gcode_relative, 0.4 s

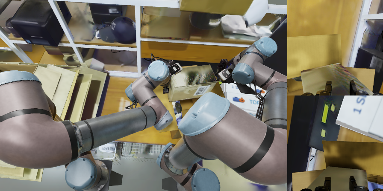R 545 -383 363, 23 17 -96, -94 -22 -26, 33. L 486 -92 353, 43 -22 -88, 90 17 40, 32. Camera -17 3 1090, 49 3 -87, 8 -100 1

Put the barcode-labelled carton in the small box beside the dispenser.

T1 G91 G1 X5.4 Y8.3 Z9.0 A-7.3 B9.0 C-2.0 S32.5
T2 G91 G1 X5.4 Y-6.2 Z9.8 A8.6 B7.9 C4.1 S32.8
